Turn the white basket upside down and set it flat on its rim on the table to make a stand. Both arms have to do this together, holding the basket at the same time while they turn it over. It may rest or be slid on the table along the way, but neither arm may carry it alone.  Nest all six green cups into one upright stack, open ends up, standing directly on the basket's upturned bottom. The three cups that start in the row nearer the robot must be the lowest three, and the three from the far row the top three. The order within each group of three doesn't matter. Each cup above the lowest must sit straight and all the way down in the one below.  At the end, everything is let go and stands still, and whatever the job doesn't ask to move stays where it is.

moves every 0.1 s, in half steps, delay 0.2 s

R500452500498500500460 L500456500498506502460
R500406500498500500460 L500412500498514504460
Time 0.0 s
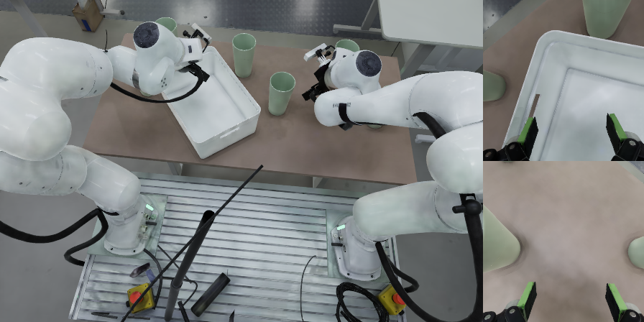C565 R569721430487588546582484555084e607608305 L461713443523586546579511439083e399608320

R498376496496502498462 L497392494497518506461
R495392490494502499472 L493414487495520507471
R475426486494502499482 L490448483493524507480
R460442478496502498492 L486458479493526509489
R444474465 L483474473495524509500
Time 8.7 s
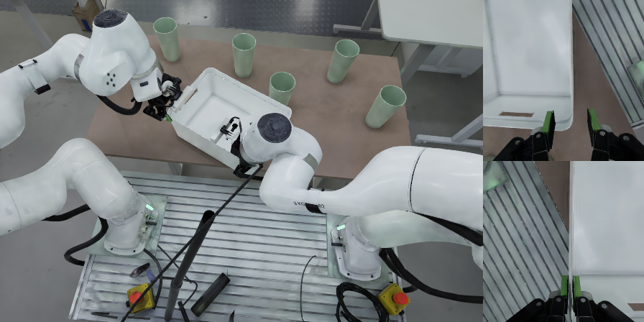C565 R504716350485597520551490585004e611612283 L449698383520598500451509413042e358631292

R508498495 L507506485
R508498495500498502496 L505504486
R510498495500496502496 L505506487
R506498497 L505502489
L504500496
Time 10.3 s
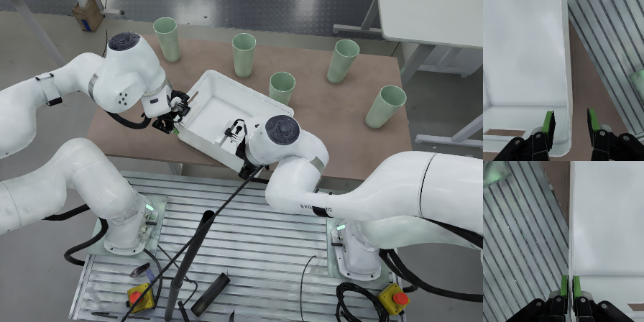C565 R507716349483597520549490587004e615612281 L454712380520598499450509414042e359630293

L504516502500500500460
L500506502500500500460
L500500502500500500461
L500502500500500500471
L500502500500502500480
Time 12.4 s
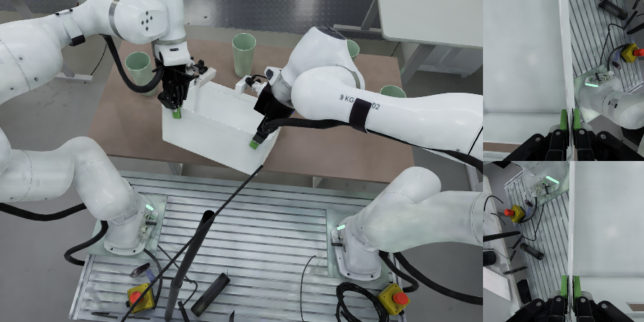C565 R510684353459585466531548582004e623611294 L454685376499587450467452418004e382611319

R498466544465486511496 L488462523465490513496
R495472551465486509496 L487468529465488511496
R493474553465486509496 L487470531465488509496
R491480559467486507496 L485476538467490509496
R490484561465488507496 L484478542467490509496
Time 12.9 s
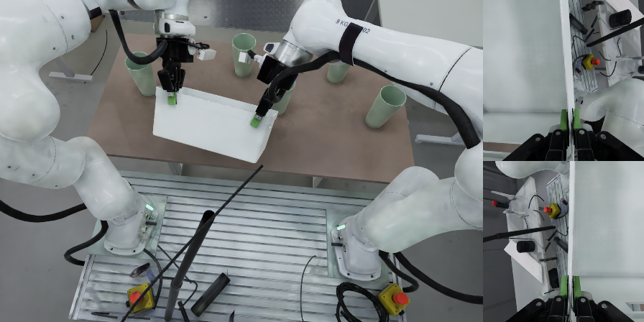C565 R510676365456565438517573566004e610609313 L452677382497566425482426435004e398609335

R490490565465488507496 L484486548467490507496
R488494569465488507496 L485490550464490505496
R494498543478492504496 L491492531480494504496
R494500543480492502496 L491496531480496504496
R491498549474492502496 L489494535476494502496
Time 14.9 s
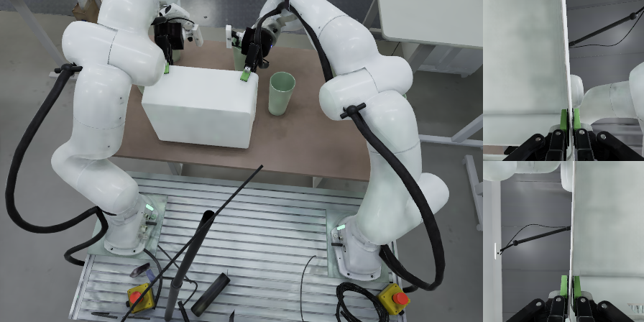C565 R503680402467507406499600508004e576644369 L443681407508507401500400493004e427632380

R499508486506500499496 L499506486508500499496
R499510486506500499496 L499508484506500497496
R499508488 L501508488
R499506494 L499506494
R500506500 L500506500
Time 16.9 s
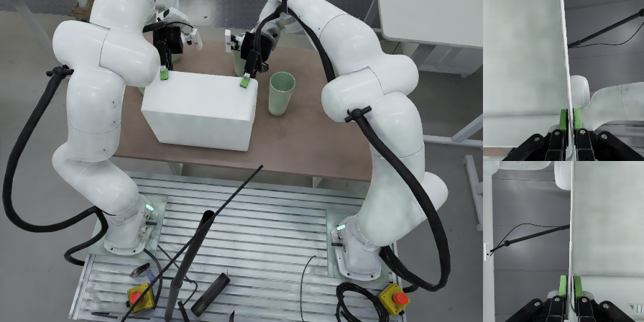C565 R503682399466511407499599512017e576642367 L443683405508512401498401488015e426630378

R521488548 L495486551498500500506
R519492534500504500500 L490488539496494498500
R515492529502508500500 L485488536498488498500
R528488523502522500500 L469484531498474498500
R537492511498532502500 L457490516498466496500
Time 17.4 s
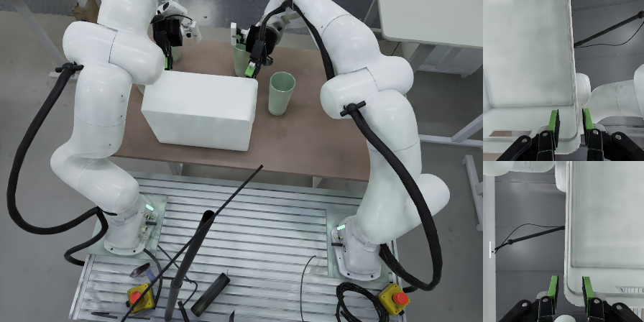C565 R508682410461511409499599512030e580642369 L439682417514512402499401488030e424634384

R535496489498538504500 L458492500498462496500
R529496485500538504500 L460492500500462496500
R529498491500538504500 L462494502498462496500
R531496493498536504500 L460496502498462496500
R527498489498536502500 L464494499498462496500
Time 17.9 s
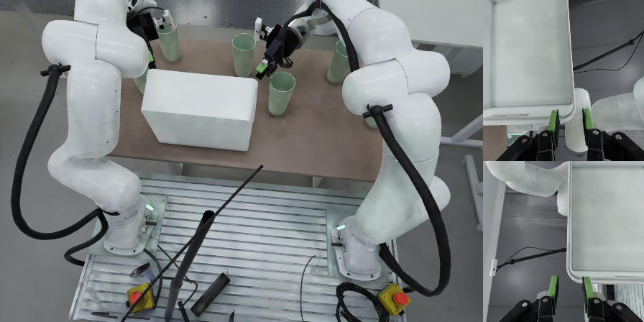C565 R516681410435509424500599511030e588629359 L429682419544510411500401489030e415631383

R525498488500536502500 L467494495498462496500
R516498478500538504489 L476498484498462496488
R509496469500538504489 L485502473498462496488
R496502460500538504492 L496504460498462496491
R492500457500536502500 L502506454500462496500
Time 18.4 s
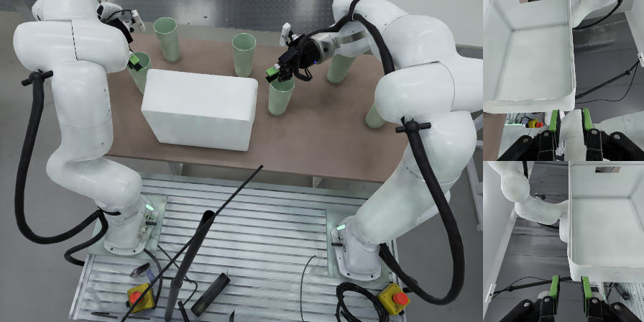C565 R522681407414505450501600510018e598615341 L420683417572507431500401490018e406624375

R492500455500536502500 L503508451499462494500
R492500457500536504500 L505508451497462494500
R492500457500538504500 L504510453498462496500
R492500457500538504500 L504508453500462496500
R492498455500538504500 L502506454500462496500
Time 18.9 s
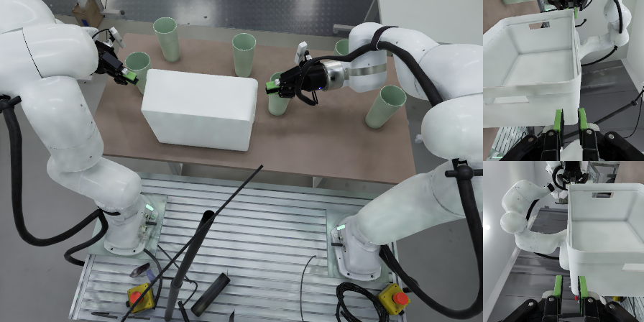C565 R520683396402503481501600509019e611609316 L419686405591504460500400491018e396613353

R492498457500536504500 L500508452497462494500
R492506459500534502500 L500520456498468496500
R492510463500534502500 L500532462498470496500
R491526473500524502500 L506550477500480498500
R492540483502516502500 L507562487500486498500
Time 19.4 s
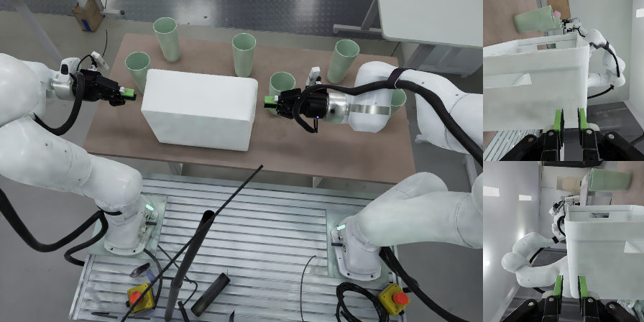C565 R518685385401501514502600507019e622610295 L419692394600501491500400492018e385610327

R492536497502510502500 L506554495500492498500
R492542499500506504500 L504554502500494498500
R494550499 L504556502502494498500
R494560505 L504560502500494498500
R495536507 L506540503
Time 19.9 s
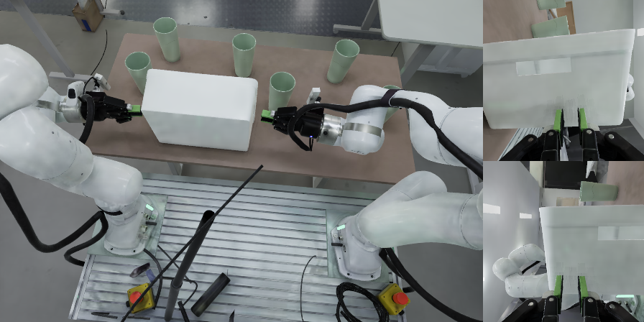C565 R517697381402500522501600507019e620610296 L420708392600500500500400492018e387610335

R495522507 L501510506
R496522504 L497492506
R496530504 L496490502
R497522506 L500492500
R497512506 L500492500
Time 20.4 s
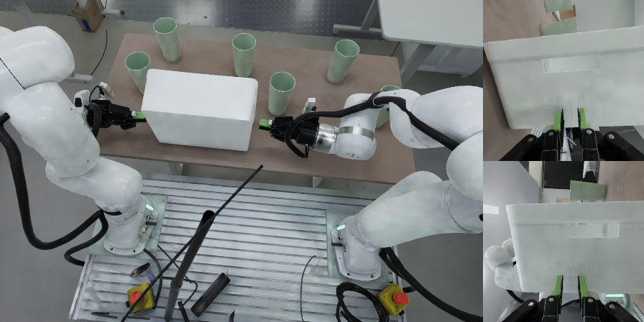C565 R516708381402500522501600507019e612608308 L421714392600500502500400493018e392611349

R498508504 L500492502
R498510504 L500494502
R497508506 L498494502
R497508506 L498494502
R497508506 L498494502
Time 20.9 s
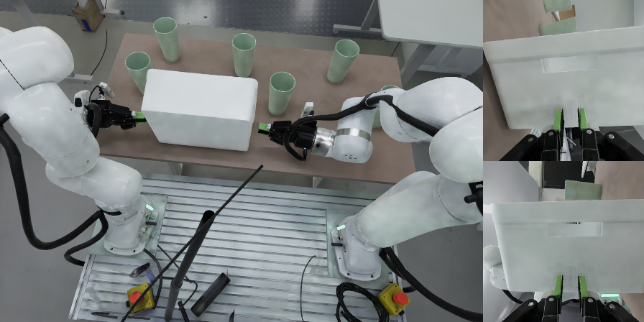C565 R516713382402500522501600507019e607608316 L421714392600500502500400493018e391611349

R498502504 L498494502
R499496506 L498494502
R498492504 L500494500
R498492504
R498494504
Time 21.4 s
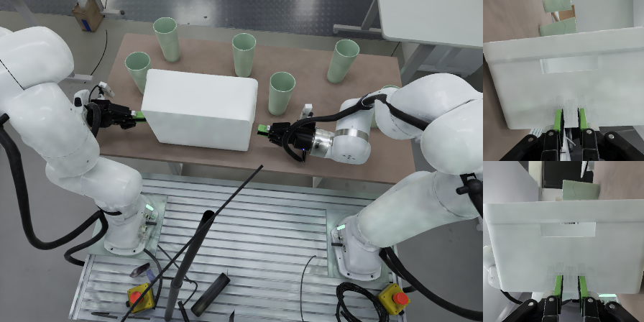C565 R516714382402500522501600507019e605608318 L421714392600499502500400493018e391611349

R498494504
R498494504
R498494504
R498494504
R500496502
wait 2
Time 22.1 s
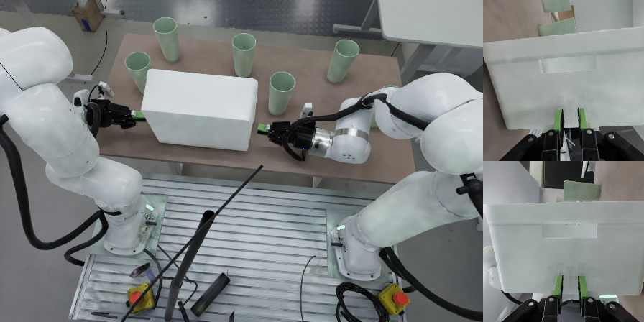C565 R516714382402499522501600507019e605608318 L421713392600499502499400493018e391611347

R482498502 L518500500
R464498503 L536500499
R464500503 L534500499
R482504504 L516502501
R496500504 L504502504
R494500501 L508502503
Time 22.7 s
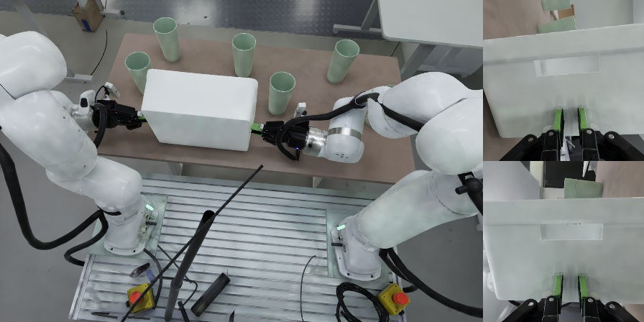C565 R511713383402499522500600507019e603608319 L426713391600499502499400492018e390610343

R490500501 L510502501
R488502501 L510500501
R484502501 L516500501
R478500502 L520500498
R474498500 L526500496
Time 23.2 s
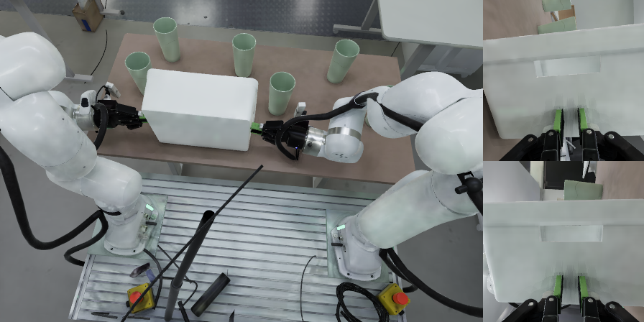C565 R510714383403499523500600507019e603608320 L427713392600500503500400492018e390610341

R470498499 L529502493
R470490497 L531494491
R469482495 L531486489
R469468495496494500500 L531474489496504496500
R469454493492494501500 L531464487492506497500
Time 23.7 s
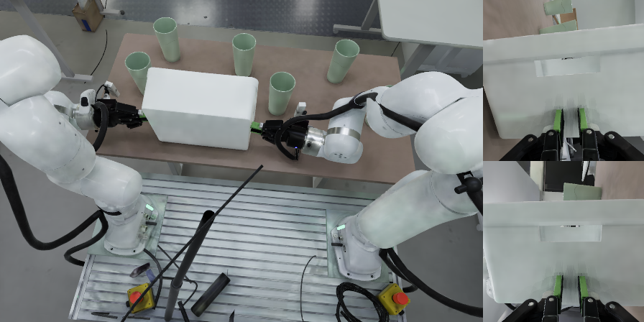C565 R510714384403499525501600507019e604608318 L427712393600501504501400492018e388610336

R473450492484494503500 L535464489482506498500
R477452492476494504500 L537464488474506498500
R479458494470494505500 L539470490468506499500
R480460496464494503500 L541470490464506501500
R479464494462492506500 L539474492462506502500
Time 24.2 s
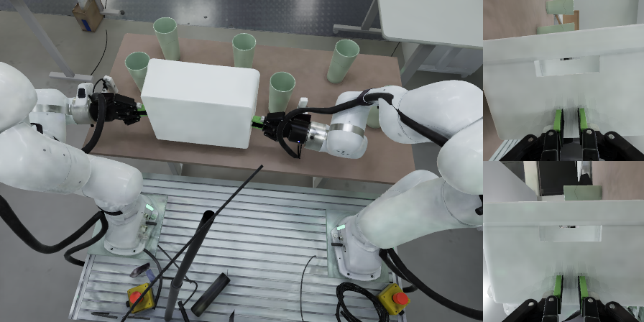C565 R512705386403502525498599485019e611608309 L428703394600503504502401515018e384610319

R477464494464492505500 L537476490464506499500
R476472496464492505500 L537482490464506499500
R476474496462494506500 L537484492462506500500
R475476494462494506500 L538486494462506500500
R475476494464494505500 L537488492462506500500
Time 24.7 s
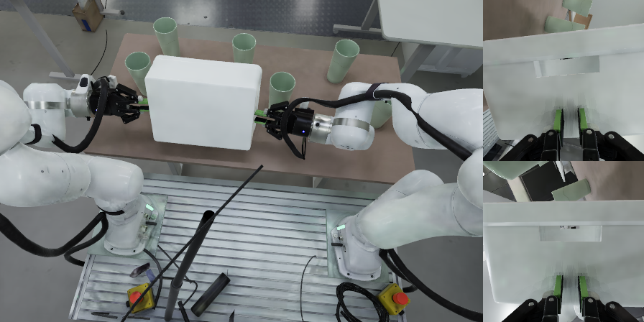C565 R513701387403506524495589454019e616608303 L430699395600507503505411546018e385611311

R473478494465492507500 L536492495462504500500
R473482494463492508500 L534494495462504500500
R474488496463494508500 L533500493462506498500e514492521
R474490496463494508500 L534502495462506498500e513490531
R472496499463494508500 L532508497462506498500
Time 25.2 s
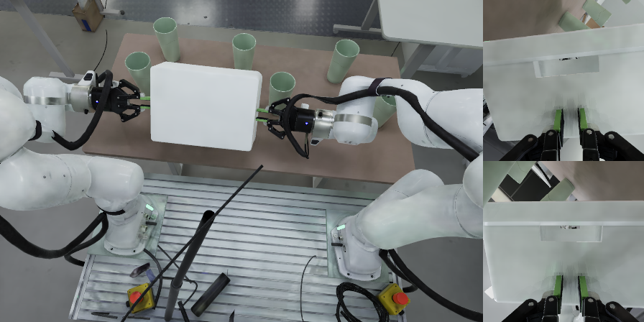C565 R514701388403510521491567426019e617608303 L431699396599511501507433574018e387611311

R472498499463494508500 L532510497462504498500
R470502499463494508500 L532514495462504498500
R472504499465494507500 L532516497462506498500
R472510501465494507500 L532522497462506498500
R470516501463494508500 L532526499462506498500
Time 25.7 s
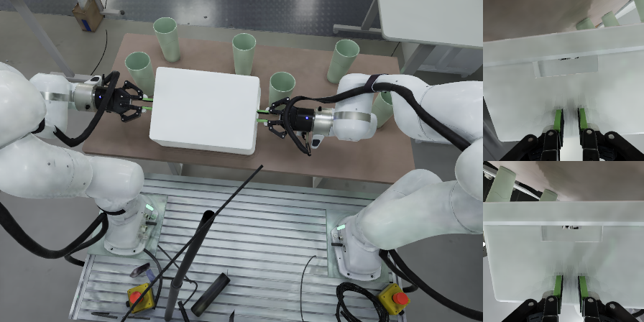C565 R515705389402513517489536407019e614608308 L431704397599514497508464593018e389609321

R470522499463494508500 L532532499462504498500
R470524501463494510500 L532532499462504498500
R470518499473494509500 L532530497472504497500
R470512499482494506500 L532522497480504496500
R470500499492496505500 L532510495489504495500
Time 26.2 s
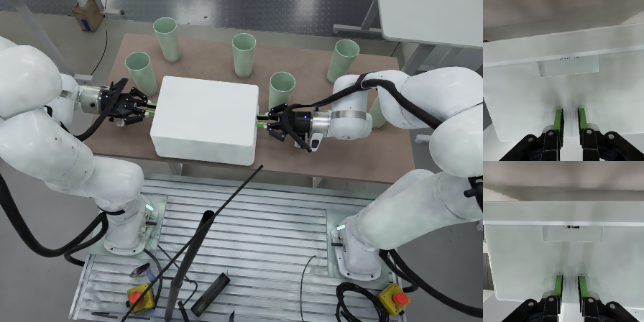C565 R515715390402513512488504401019e608608318 L431714398599515493508496600018e391609335

R470494497498496504500 L531506493497504494500
R472498497 L531504493499504494500
R470498497 L531504493499504494500
R480500496 L524502494499504494500
R487502495 L518502494499504494500
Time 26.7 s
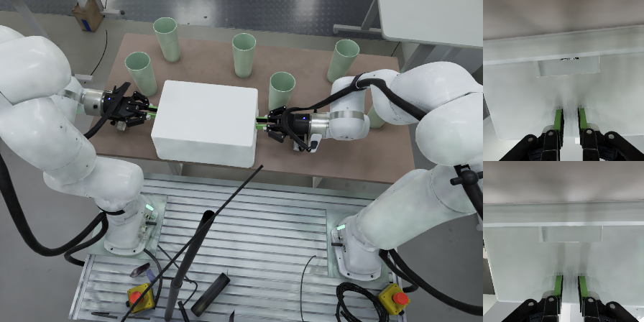C565 R515717391401512512488500401019e604608322 L431717399599514492508500600018e393610342

R489502493 L516502495498504496500
R495502492 L510502495
R501502494 L502502496
R507502493 L496502496
R512500497 L490502499
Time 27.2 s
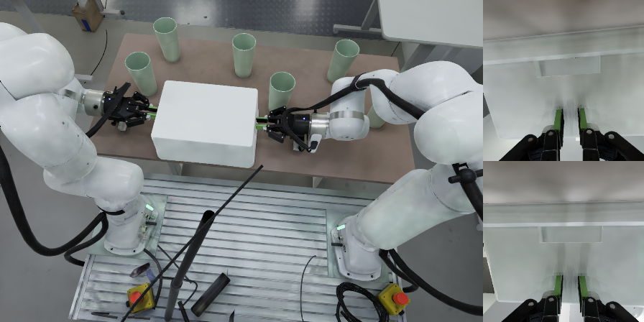C565 R515717390401512511489500401019e604609322 L431717398599513491509500600018e393610344

R512498499 L490500501
R506496497 L494498501
hold
hold
hold
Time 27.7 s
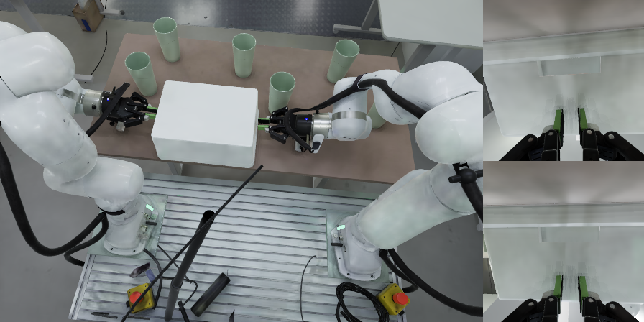C565 R516717390401512510490500401019e605608322 L430717398599513491509500600018e393610345

hold
hold
hold
hold
hold
hold
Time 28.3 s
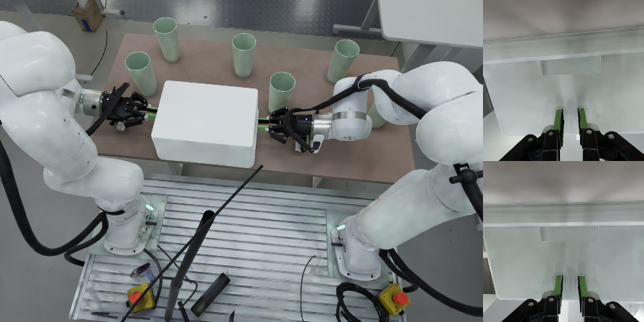C565 R516717390401512510490500401019e606608320 L430717398599512490510500600018e393610344

R510488499501498492524 L486490501503500506524
R520476498503496486524 L472478503503500510524
R516462499506492477520 L478464502502498524521
R506466495509488469511 L494462499503496534512
R496472498509488465500 L508462497506496540500
R496468502509490467500 L504466496504496538500
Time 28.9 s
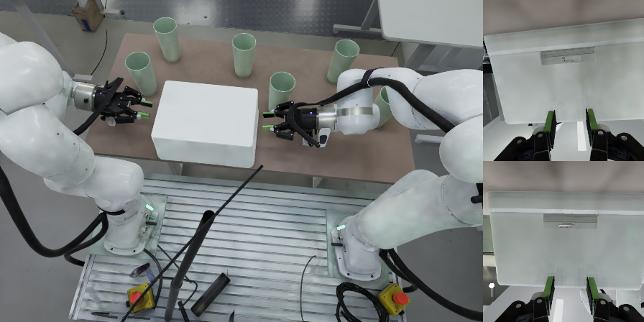C565 R519711389405530505497507400043e614608309 L426710399595531492509499600042e392610325

R500470498507490467500 L500470498504496538500
R500470498507488465500 L502468500504496540500
R500468500509488465500 L502466498504496540500
R502470500509490467500 L500466498504496538500
R502472500509490467500 L498470504504496538500
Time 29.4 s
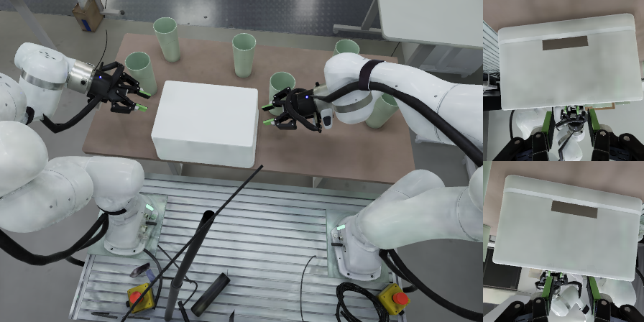C565 R519703389416555500510514401043e619609298 L426702399580560496507497600042e394615296

R502470500507490465500 L495472511506496538500
R507476507507490465500 L488478525506496538500
R513480513507488465500 L483486536504496538500
R524488524507488467500 L477494552504496538500
R527494534507488465500 L474498563504496538500
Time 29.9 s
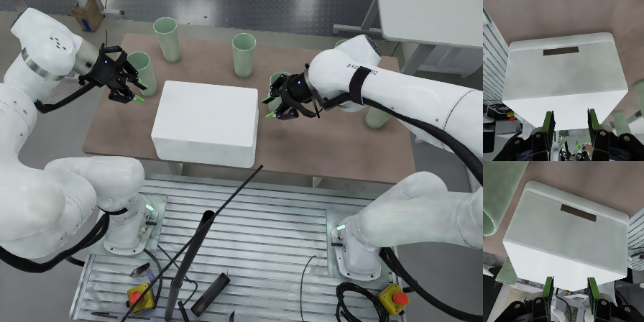C565 R522696391437578499524518405043e617609293 L423696403555583501506495600042e401619286

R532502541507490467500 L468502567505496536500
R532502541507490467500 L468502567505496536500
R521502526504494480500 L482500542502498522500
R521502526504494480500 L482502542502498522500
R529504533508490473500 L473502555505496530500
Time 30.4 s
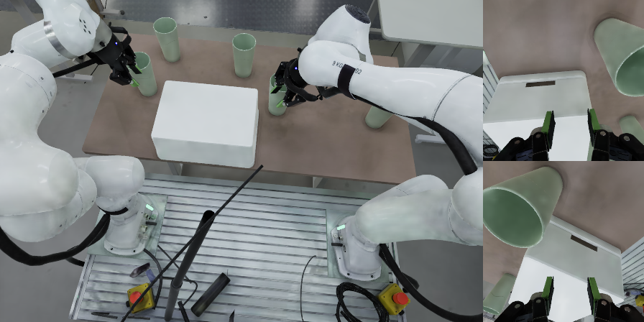C565 R530695400460592501536516408043e611608296 L416696418528596505506494600042e406614296

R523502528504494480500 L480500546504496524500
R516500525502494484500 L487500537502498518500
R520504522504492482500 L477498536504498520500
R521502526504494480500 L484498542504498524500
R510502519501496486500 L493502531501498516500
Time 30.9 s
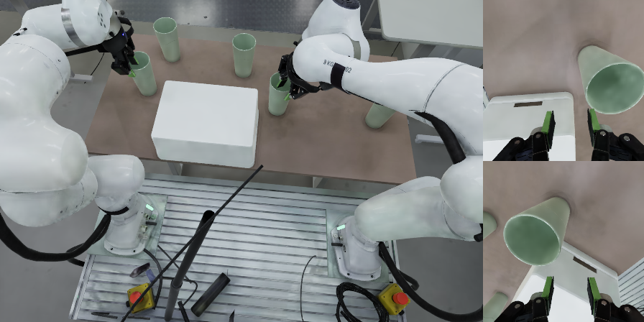C565 R537696407478597504545514412043e608608301 L410696429507599508505492599042e408611304

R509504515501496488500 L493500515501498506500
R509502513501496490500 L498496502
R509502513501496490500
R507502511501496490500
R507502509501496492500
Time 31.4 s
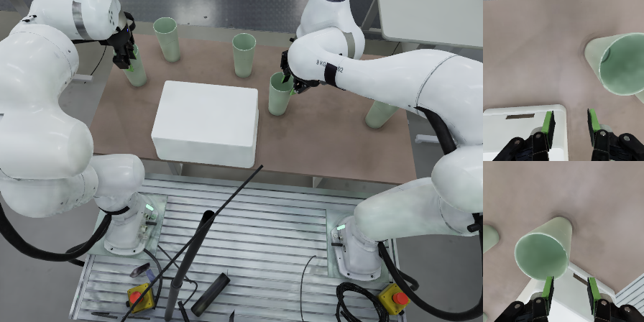C565 R540696412488599506550511414043e605607304 L409696433500600508505492600042e410610309

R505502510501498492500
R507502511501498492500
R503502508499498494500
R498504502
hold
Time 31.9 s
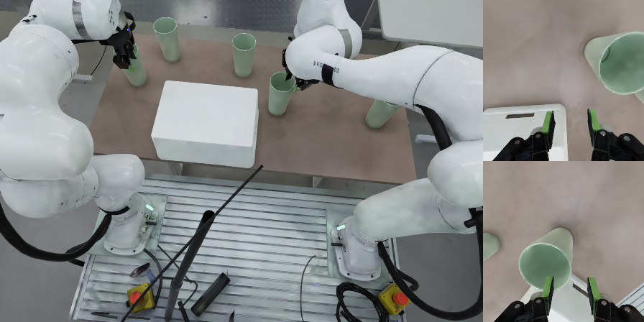C565 R543696414495600508552509415043e604607306 L409696433500600508505492600042e410610308

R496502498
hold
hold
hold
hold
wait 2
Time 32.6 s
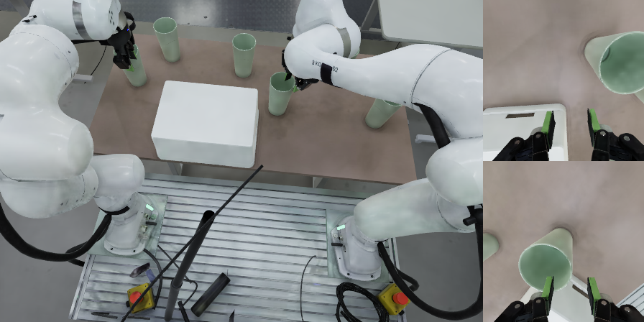C565 R542696414495600507552509415043e604607307 L409696433500600508505492600042e410610308

R500530502
R498560504
R499552506
R498534504
R500524502
R500526500502500500460
R500516502502500500460
